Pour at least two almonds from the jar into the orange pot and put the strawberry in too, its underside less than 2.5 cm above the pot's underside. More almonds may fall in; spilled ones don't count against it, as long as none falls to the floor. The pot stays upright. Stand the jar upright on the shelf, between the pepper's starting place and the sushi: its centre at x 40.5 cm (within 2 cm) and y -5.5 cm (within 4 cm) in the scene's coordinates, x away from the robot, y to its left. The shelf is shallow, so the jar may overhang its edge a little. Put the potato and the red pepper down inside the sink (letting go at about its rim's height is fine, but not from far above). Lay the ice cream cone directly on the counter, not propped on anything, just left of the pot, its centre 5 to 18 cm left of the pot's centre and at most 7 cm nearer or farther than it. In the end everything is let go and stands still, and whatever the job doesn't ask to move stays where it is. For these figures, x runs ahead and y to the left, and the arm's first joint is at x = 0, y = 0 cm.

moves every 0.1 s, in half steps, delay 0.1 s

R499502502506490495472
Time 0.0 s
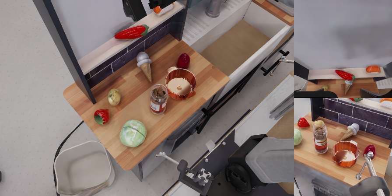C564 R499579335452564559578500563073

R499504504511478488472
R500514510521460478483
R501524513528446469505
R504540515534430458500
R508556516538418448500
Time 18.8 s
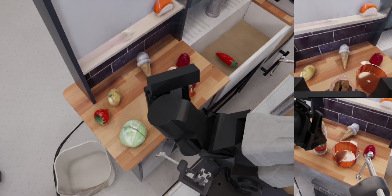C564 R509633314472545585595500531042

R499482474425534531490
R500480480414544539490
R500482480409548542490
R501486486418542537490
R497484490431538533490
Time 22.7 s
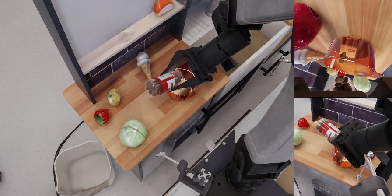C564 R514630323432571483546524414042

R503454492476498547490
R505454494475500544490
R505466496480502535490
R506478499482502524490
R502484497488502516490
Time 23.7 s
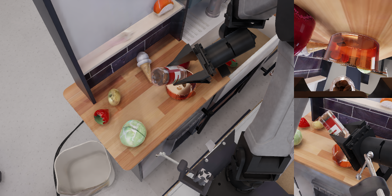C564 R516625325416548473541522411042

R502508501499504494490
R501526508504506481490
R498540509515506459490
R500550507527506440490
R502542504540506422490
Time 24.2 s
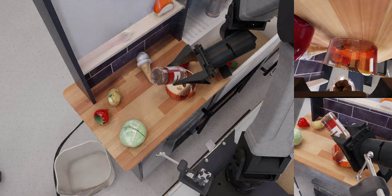C564 R516627325419553476539520410042

R504536505547506413490
R505520506558500411490
R509504512567494413490
R507486520580480425490
R507472528589466439490
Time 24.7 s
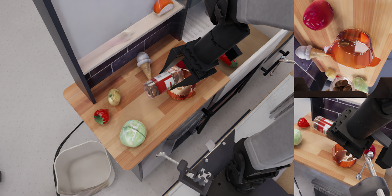C564 R512625322455589500559529424042

R508462533590458452490
R506454539590452462490
R503456537579456471490
R498458533569462477490
R497468525551476485490
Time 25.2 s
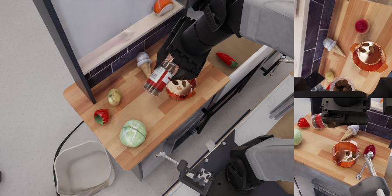C564 R511617323468590529581542460042

R496476519537486490490
R500486517525494493490
R501494516518498496490
R501494516515500496490
R501494516514502498490
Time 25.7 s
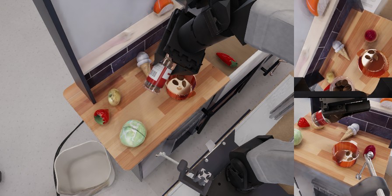C564 R510614323468587538586543474042

R499494514516502499490
R499494514514502501490
R499494512513502499490
R500496510507502500490
R499498504
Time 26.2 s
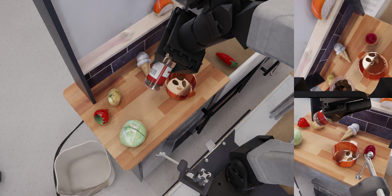C564 R510613325469585543587544476041

R500502503
R501502498
hold
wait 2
R502496507508494496490
R505492514516488492490
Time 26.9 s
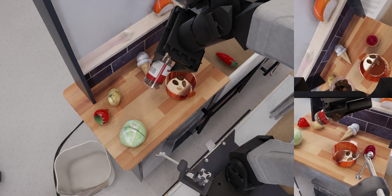C564 R510614325468584543586544477041

R503478527532476487490
R500464537546466482490
R495446551564454477490
R492432558577446473490
R489420566586440471490
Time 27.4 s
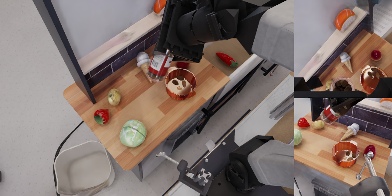C564 R510607331465573558592538507041

R485414568591438470490
R482416571589442471490
R477420572585444473490
R468436573567456480490
R461452576549468487490
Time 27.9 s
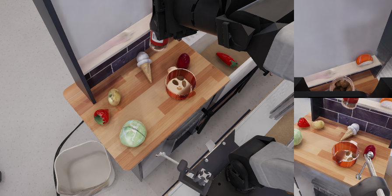C564 R508595340453549574587511547041

R455478578529482494490
R451496580512492497490
R455494568509496502490
R460484558511498506490
R472486541512498507490
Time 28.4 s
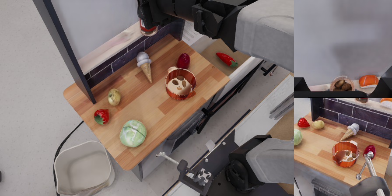C564 R501598352450545574583501556041

R481496533511498506490
R486508522508498503490
R493522512502498501490
R495526506
R496522505
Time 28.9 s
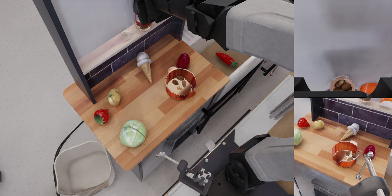C564 R499600355449542575583501556041

R495512506500498500534
R494506508500498500534
R495508506500498500532
R496510505498498499513
R498512503
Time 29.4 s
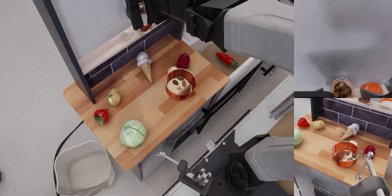C564 R498600356449540576583500556075

R497512500
R498506499
hold
hold
hold
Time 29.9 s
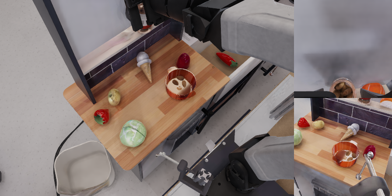C564 R498601356448542575582500557075

hold
R509504487
R516506475497500498500
R534510448496498495500
R550506425496496492500
R551510411499484482494
R543518408499472472494
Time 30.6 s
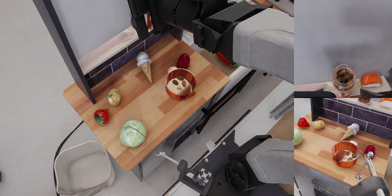C564 R502602349447542574581499559073

R519538410500452453500
R503558408499436437500
R487568406500424426500
R478562405501416421500
R477548413503416422500
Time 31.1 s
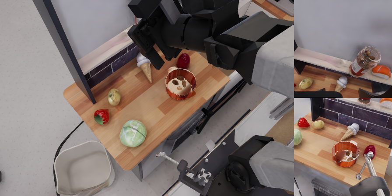C564 R503607333440557557554477581068

R478538422506416425500
R481534424507416426500
R486536425509418424500
R488536429510418423500
R491534434511418421500
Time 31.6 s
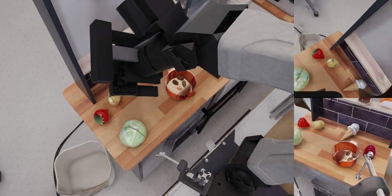C564 R493615317447581525489464593068

R491532438513418422500
R488528442513418422500
R482528447512420427500
R476526455512422429500
R471524471513432442500
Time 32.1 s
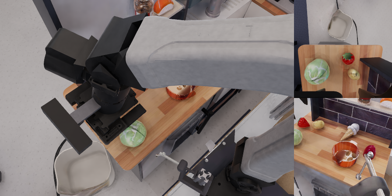C564 R485623303480598507429480568068

R466520485511442451500
R463516510509460467500
R457514531509474477500
R464508536508486486500
R472504531507492490500
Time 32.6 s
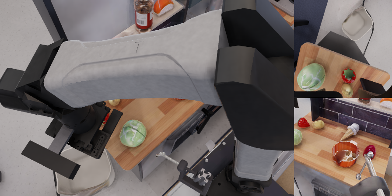C564 R474630300501600507409498542068

R488498523506496495500
R501494518506498495500
R507492515506500495500
R508492513505500496500
R505492514505502496500
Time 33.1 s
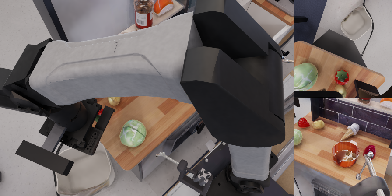C564 R471631302503600507408500539068

R505492514505502496500
R504494511
R504496508
R503500502
hold
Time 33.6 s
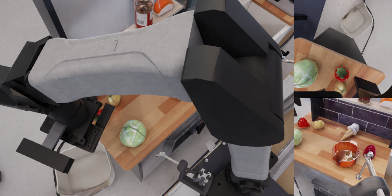C564 R472630303504599510408500539068

hold
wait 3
R490508503499500504500
R484518505501500508500
R483544510501500508500
R486566509501498508500
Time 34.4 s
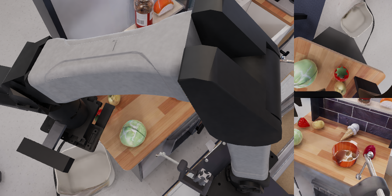C564 R471631304503599510408499539068

R498578506500498503500
R505576504498498499500
R502558504
R500544503499498502500
R504532501
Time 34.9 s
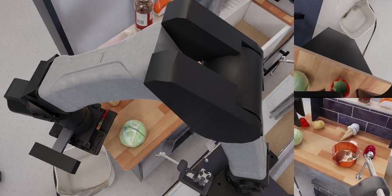C564 R472642305504599510408500540068

R507526498498498499500
R507520498498498499460
R507516498498498499460
R507514498498498499460
R507512498498500499464
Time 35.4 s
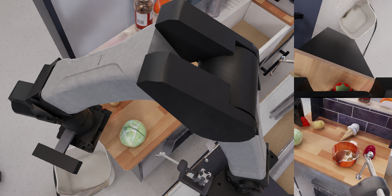C564 R472645305504599510408500540036

R507512498498500499467
R507512498498500499467
R507512498498500499467
R515502493498500496490
R522492491498500493490
R533464489496498492490
R542438486496498492490
R557418487498498493490
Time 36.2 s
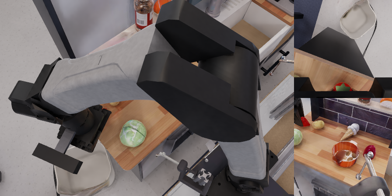C564 R473644305506599510408501539034

R557404490499500502490
R542418494501500506490
R531440495501500506490
R518466496
R514480495
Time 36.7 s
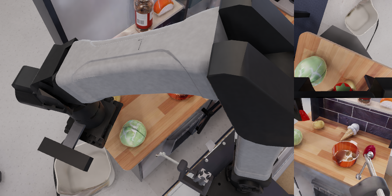C564 R480632305505599510408501540034

R511482496
R507480498
R505480496
R504480498
R502486497
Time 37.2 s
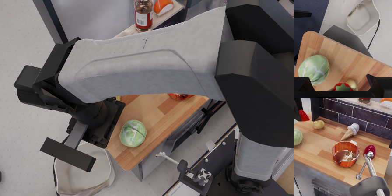C564 R481631304505599510408501539034

R501494498
hold
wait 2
R504498498498510503490
R511496496498520506490
R528490496497540510490
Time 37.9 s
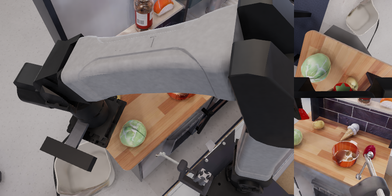C564 R482630304505599510408500540034

R544486495497556515490
R562478496496576519490
R572472496495590524490
R579470501494600528490
R580470502493604530490
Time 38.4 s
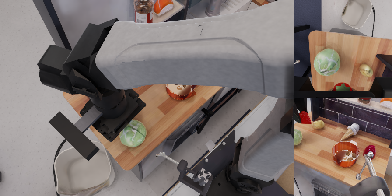C564 R496625305498600508435493576034

R574476510493606532490
R566482519493606532490
R555492530493604532490
R545500540494604535490
R535508553496604536490
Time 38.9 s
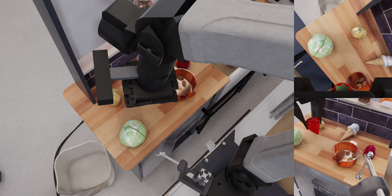C564 R512620309486598511492488599034

R528512563496602536490
R523516569497598535490
R522518571498594533490
R519520561497578528490
R516520552496566522490
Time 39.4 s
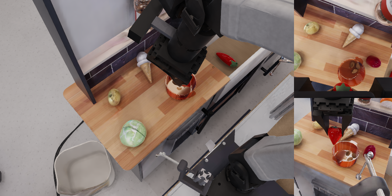C564 R524622323479595522560495580034

R507520535497544515490
R503520522496528509490
R496516512496514505490
R494514508496508505490
R492514507498506503490
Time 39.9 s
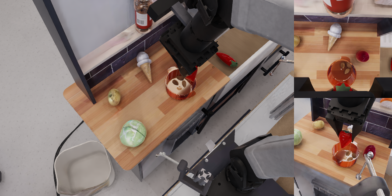C564 R526623326479594526574498567034

R492512507
R494512505
R494512505
R494510505
R495506504
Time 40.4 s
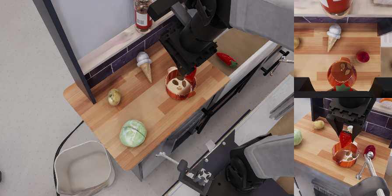C564 R526624327479594525575499566034

R496502502
hold
hold
hold
hold
